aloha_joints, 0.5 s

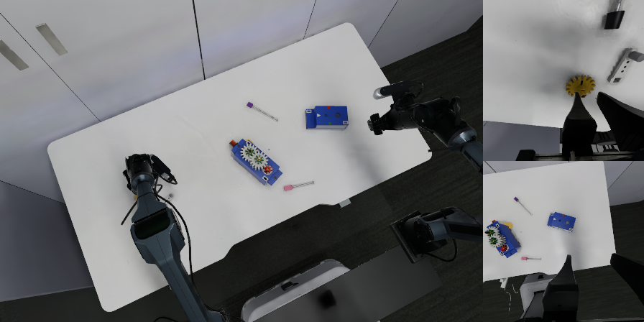R joints -8 80 -48 0 42 0, 300 -343 278, 31 -5 -95, -11 -99 2, 70. L joints 0 149 -106 17 57 58, 444 363 40, -12 24 -96, -93 -37 2, 33. Camera 132 192 1229, 23 -13 -96, -43 -90 2
[0.001, 2.602, -1.843, 0.305, 0.987, 1.020, 0.33, -0.139, 1.397, -0.839, -0.004, 0.731, -0.008, 0.70]

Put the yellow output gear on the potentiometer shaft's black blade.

[0.004, 2.614, -1.837, 0.309, 0.948, 1.002, 0.32, -0.139, 1.397, -0.839, -0.004, 0.731, -0.008, 0.72]
